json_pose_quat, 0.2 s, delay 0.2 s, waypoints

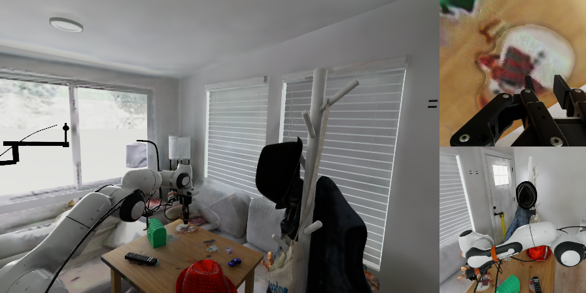R 723 247 37, -1 -1 -100, 53 85 -1, 30. Camera -38 -744 647, 72 69 -12, 69 -72 3
{"arm": {"position": [0.723, 0.247, 0.037], "rotation": [0.002, -0.274, -0.962, 0.004], "gripper": 0.030}}

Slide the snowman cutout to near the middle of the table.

{"arm": {"position": [0.722, 0.246, 0.039], "rotation": [0.003, -0.281, -0.960, 0.001]}}
